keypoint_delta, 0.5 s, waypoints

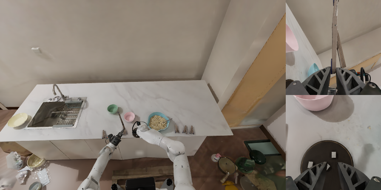R -58 1200 680, -17 85 50, 95 0 31, 16. L -186 1117 640, 57 -23 79, 18 -90 -39, 7. Camera 1250, -1 72 69, 100 2 0

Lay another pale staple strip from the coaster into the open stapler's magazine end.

R500510498506503499498503496 L500500500498507503501493497
